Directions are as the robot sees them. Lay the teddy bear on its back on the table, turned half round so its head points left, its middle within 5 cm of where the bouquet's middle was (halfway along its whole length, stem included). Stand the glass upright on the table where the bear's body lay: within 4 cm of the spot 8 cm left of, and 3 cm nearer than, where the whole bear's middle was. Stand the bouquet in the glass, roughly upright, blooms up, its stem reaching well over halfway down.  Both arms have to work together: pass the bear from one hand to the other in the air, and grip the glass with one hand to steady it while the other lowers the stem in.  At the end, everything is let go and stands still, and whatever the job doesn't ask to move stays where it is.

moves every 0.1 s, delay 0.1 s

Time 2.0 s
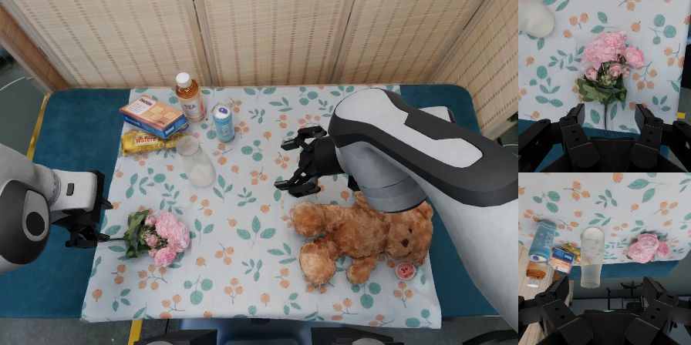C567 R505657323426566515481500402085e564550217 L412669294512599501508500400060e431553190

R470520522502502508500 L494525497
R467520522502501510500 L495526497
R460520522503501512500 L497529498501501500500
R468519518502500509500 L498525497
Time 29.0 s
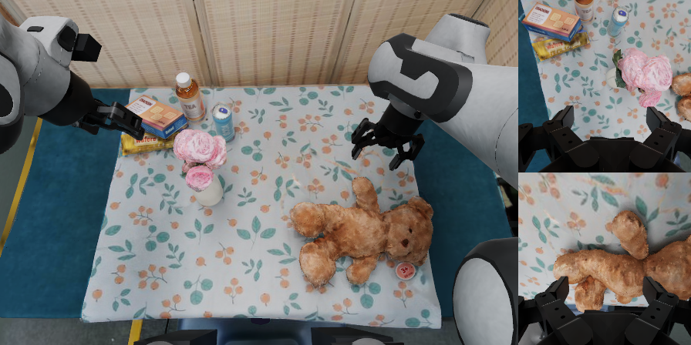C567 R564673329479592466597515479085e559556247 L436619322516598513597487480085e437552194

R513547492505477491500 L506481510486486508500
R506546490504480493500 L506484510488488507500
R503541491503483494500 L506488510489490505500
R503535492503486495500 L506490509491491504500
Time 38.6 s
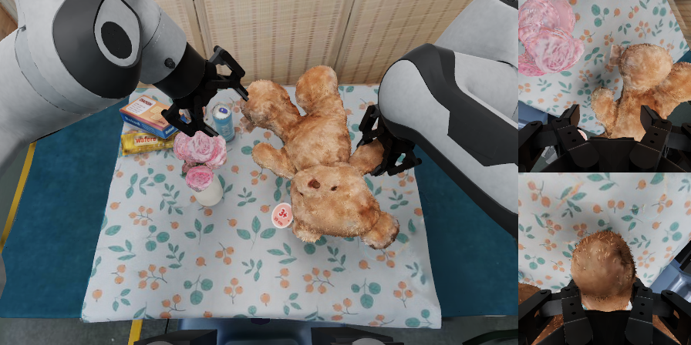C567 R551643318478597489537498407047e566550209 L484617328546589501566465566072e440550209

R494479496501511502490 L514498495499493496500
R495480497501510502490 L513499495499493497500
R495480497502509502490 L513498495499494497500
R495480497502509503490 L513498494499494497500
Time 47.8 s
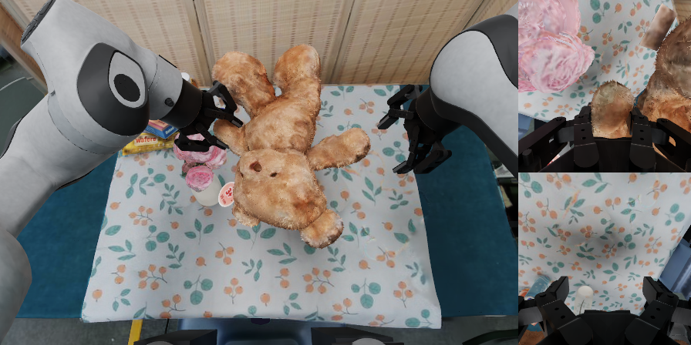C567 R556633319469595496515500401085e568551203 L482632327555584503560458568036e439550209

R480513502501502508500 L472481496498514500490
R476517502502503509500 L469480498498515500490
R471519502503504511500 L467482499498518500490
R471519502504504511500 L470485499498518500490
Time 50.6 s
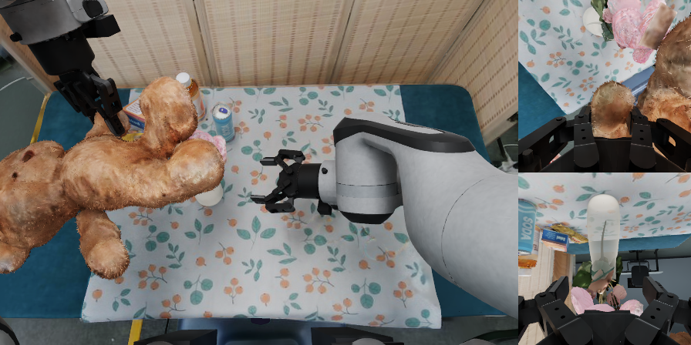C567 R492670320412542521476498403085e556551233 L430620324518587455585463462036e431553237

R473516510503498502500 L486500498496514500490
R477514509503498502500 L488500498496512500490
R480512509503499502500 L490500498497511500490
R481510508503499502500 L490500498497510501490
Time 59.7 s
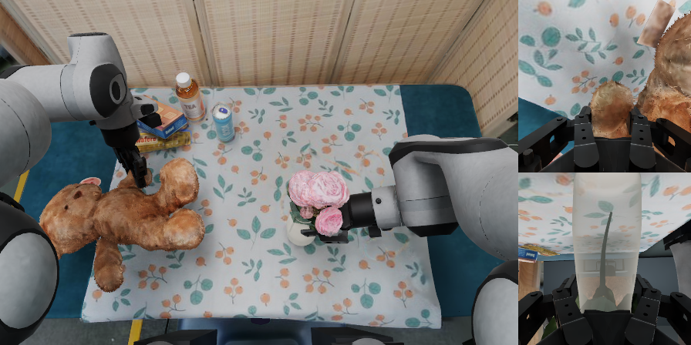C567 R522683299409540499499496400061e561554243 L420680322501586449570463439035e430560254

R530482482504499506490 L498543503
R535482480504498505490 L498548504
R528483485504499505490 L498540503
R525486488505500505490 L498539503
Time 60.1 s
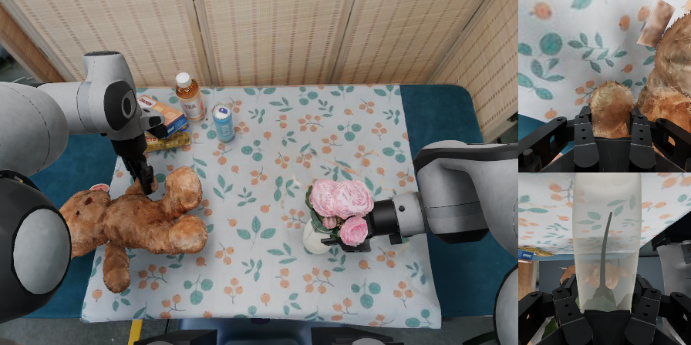C567 R533683294408540496502495400061e565554242 L420692322500586449569463438035e429563260

R519488492505499505490 L498535503
R516490493505499505490 L498532504499502500490
R510491496504499505490 L498524503
R508495500504500505490 L498521503
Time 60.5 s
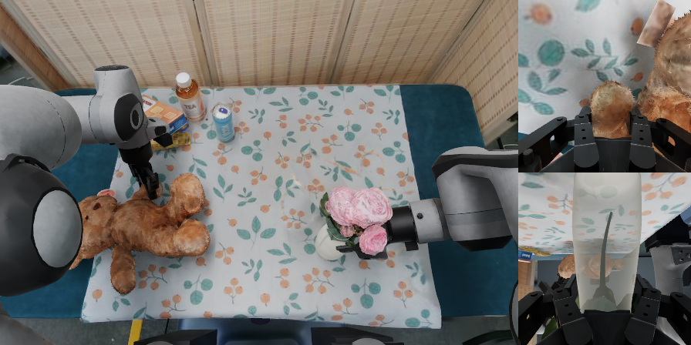C567 R540683290408539496503496400061e567554241 L420701322500586449569463438035e428567265

R505498502503500504490 L498519504
R504500502503500504490 L498518504
R503500503503500504490 L498517504
R503500503504500504490 L498516504
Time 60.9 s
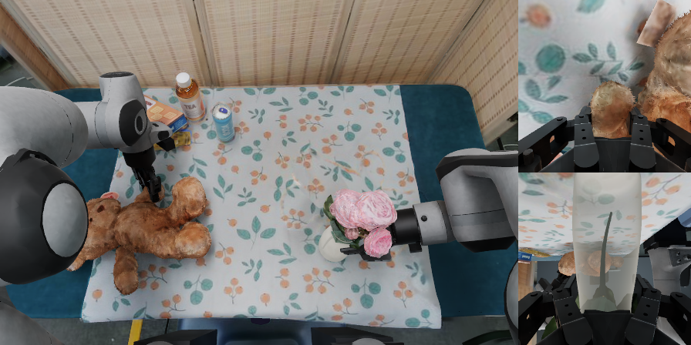C567 R542684289408539495504496400061e567555244 L420706322500586448569463438035e428569267

R503499504504500505490 L498515504
R503499504504501504490 L498515505
R503501504503501504490 L498515505
R503501504503501503490 L498512505
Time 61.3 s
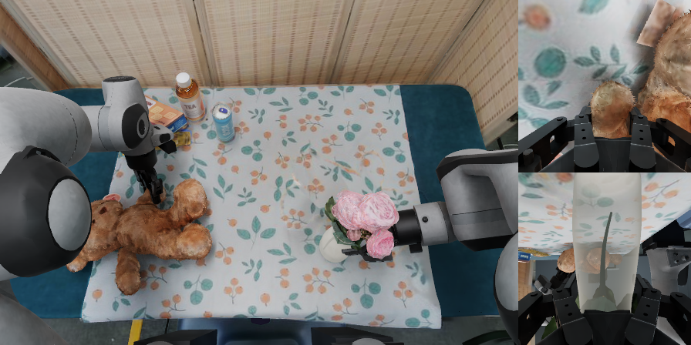C567 R543685289408538495505497400061e567556247 L420709322500586448569463438035e428570269

R502501504503501502490 L498509505
R501501504503501502490 L498507505
R501501504503501502490 L498505506
R501501504503501502490 L498505505
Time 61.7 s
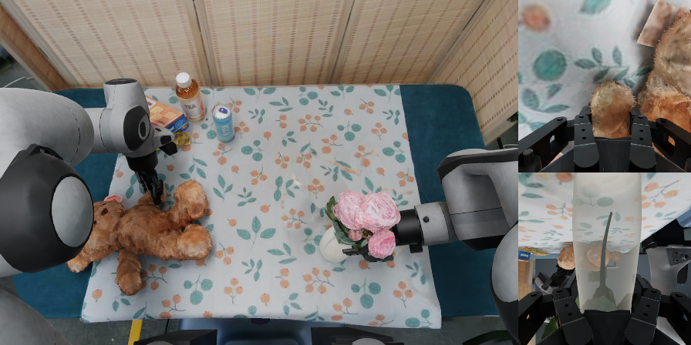C567 R543685289407537494505497400061e567556248 L420710322500586448568462437035e428571270

R501501504503501502490 L498504504
R501501504503502501490 L499502502
R500501504502502501490
R500501504
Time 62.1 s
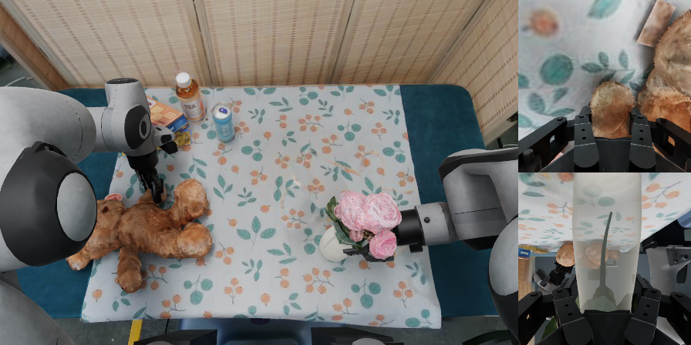C567 R544685289407536495505499400061e567557249 L420712323499586448568463437035e428573271

R500500502 L500498498
R500500501 L500497498
L500497498
L500497498
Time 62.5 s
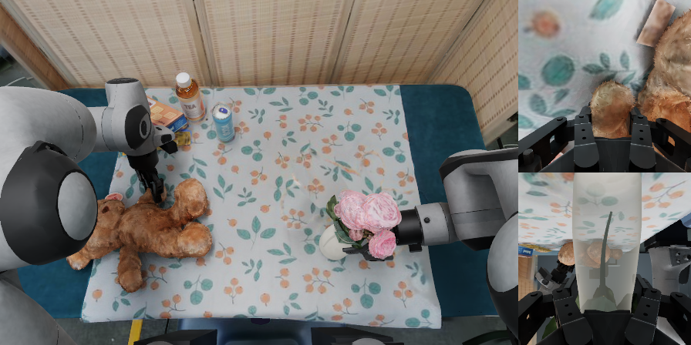C567 R544685290407535496504499400061e567557249 L420712324499586448568463437035e428573272

L500497498
L500498498
L500498499
L500498499
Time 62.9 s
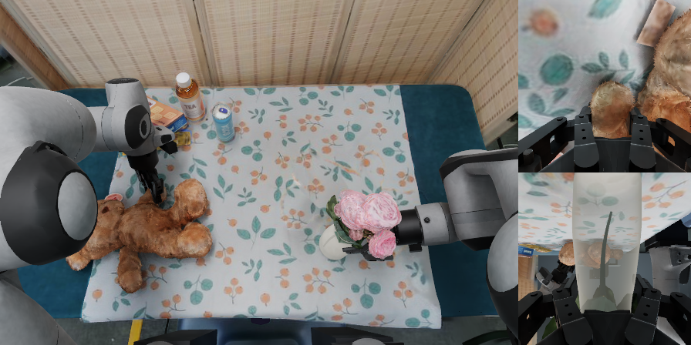C567 R544685290406535496504499400061e567557249 L420712323500585448568462438035e428573272

hold
R500500500500500499524 L500498500501500500531
R500500500500500499524 L500498500501500500531
R500500500500500499524 L500499499501500500531
R499500500500500500518 L500500499500500500524
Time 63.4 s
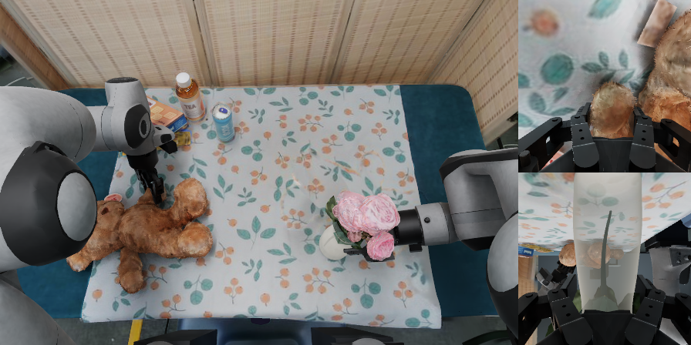C567 R544686290407536497503499400072e567557249 L420711324499585448568462437047e428573271

R499500500500500500509 L501501498500500500515
L501502498500500500506
L501503498
L501502498
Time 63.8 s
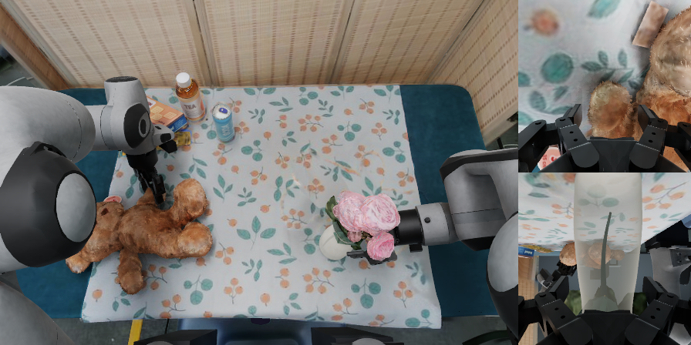C567 R544686290407536497503499400085e567557249 L420711323499585448568462438066e428573271

L500502499
hold
hold
L500501502
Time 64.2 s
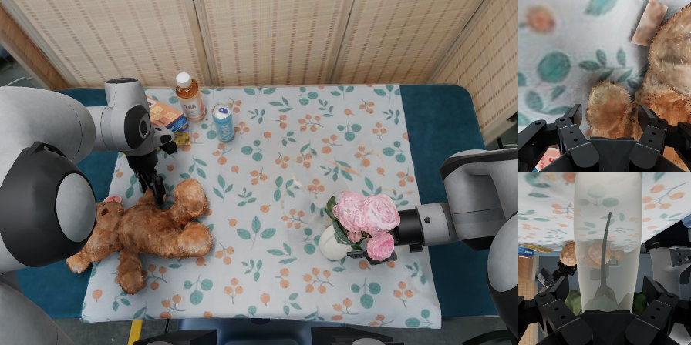C567 R544686290407536497503499400085e567557249 L420711323499585448568462438066e428572271

L500501502
R509496500 L500492508
R519492500 L500482513
R533486500 L500470520
R544481500 L501460525
R547477500 L501457525
R538480499 L502466520
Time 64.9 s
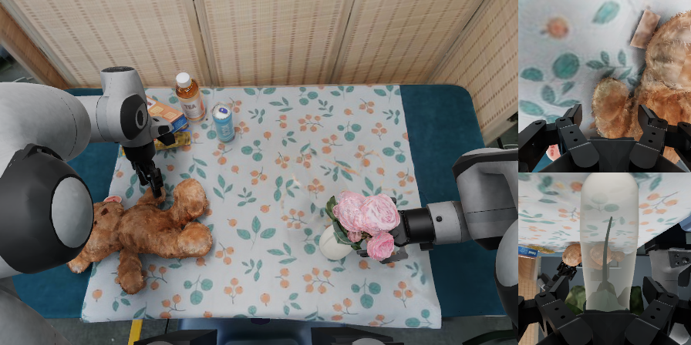C567 R551684291407537498503501400085e569557248 L419704328499586449569464437066e428571269

R532482498 L502472517
R526484497498498502500 L502478514
R523485496497498502500 L502480512497499499500
R522487496497498501500 L503482511497499498500
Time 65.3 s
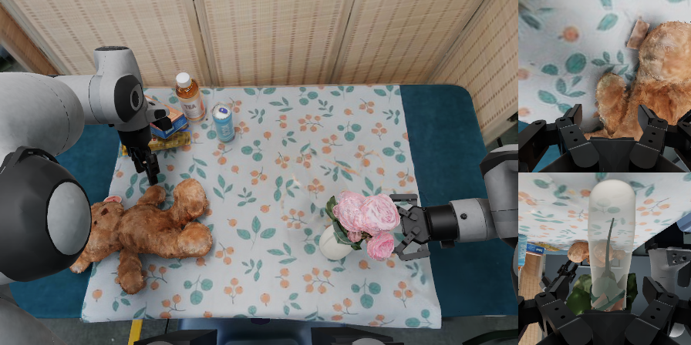C567 R560680292407537499502503400085e571557247 L419696333498587450569465436066e429569268

R520489495497498501500 L503484510
R517490495497498501500 L503486509
R515490494496498502500 L504488508
R515491494496498502500 L504489507
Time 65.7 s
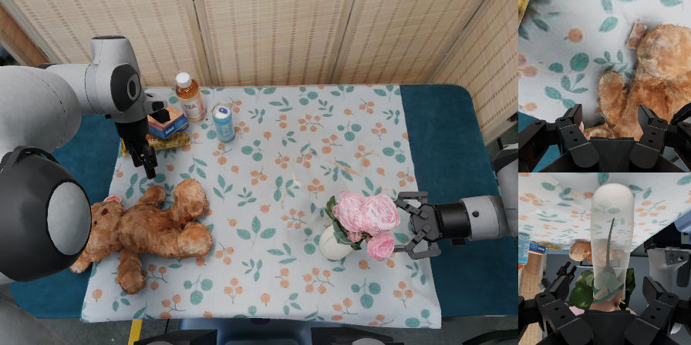C567 R565678292407537499502503400085e572557247 L419692335498586450569464436066e429569268

R515492494496498502500 L504489507
R515493494496498502500 L505490506
R512494494496498501500 L505492505
R510496494496498501500 L505494504
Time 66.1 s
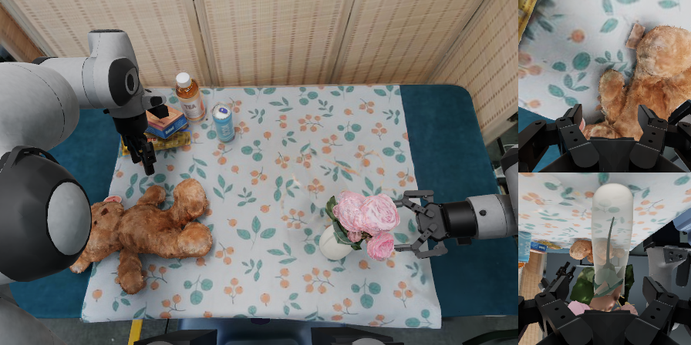C567 R567677293407537499502503400085e573557247 L419689337498586450569465437066e429569268

R508496494496498501500 L505496502
R506496493496499502500 L505497502
R506497493496499502500 L505498501
R506497493496499502500 L505498501
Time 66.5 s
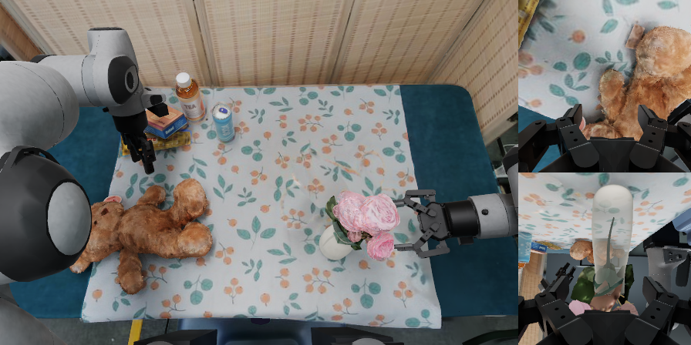C567 R568676292407537499502503400085e573557247 L419688337498586450569464437066e429570268

R506498495497499501500 L505499502
R505498497 L504500503
R502499499 L502502503
L501503502
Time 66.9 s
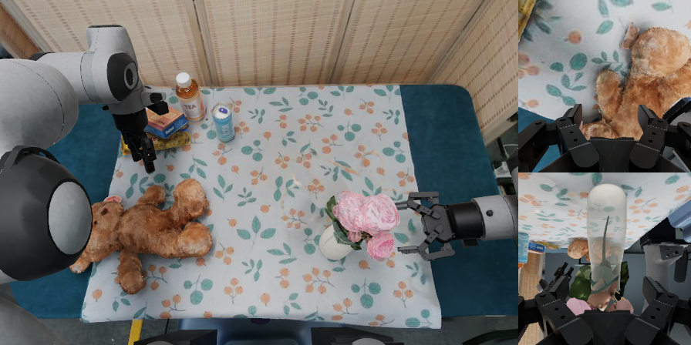C567 R569676291407536497503500400085e574557248 L420687337500586448568462438066e429570268

L500503501
hold
hold
hold
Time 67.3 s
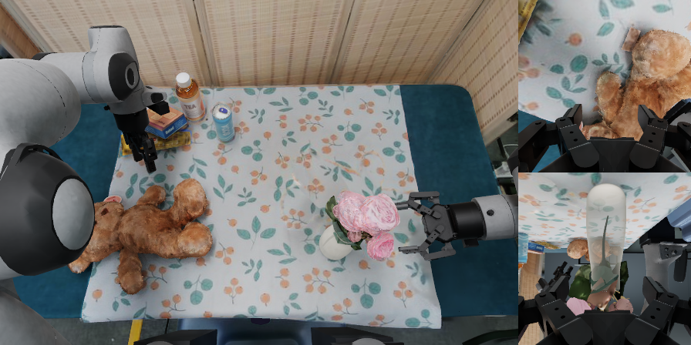C567 R570676291407536497503499400085e574557248 L420688337500585448568462438066e429571269

hold
hold
hold
hold
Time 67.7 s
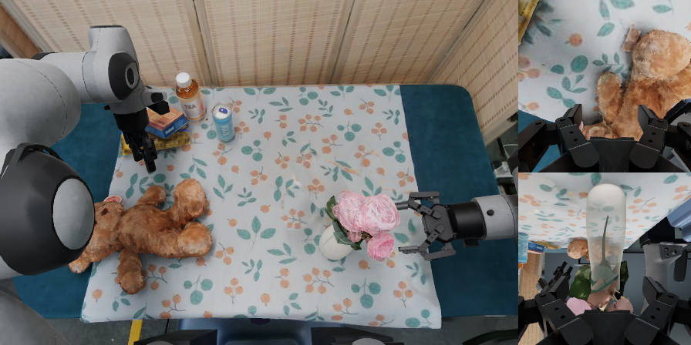C567 R570676291407536497503499400085e574557248 L420688338500585448568462438066e429571269

hold
hold
hold
hold
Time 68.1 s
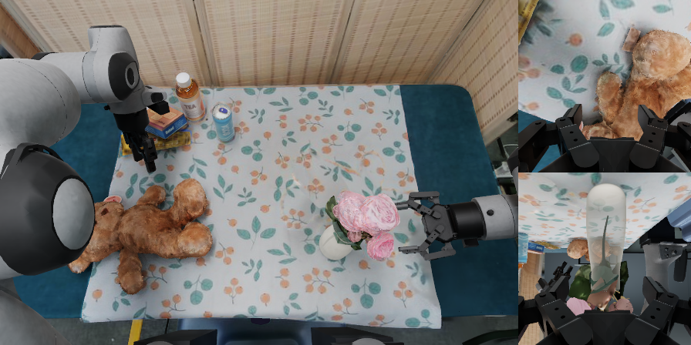C567 R569676291407536497503499400085e574557248 L420688338500585448568462438066e429571269

hold
hold
hold
hold
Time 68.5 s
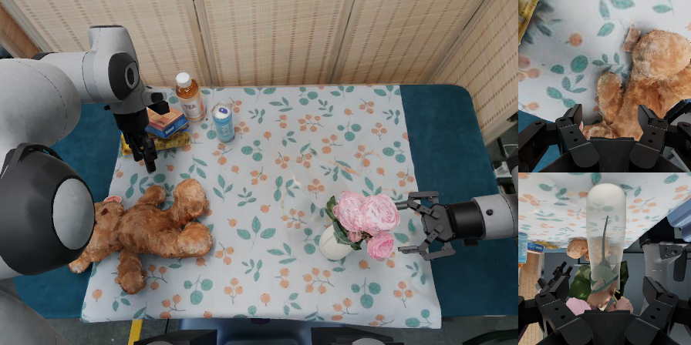C567 R569676291407536497503499400085e574557248 L420688338500585448568462438066e429571269

done
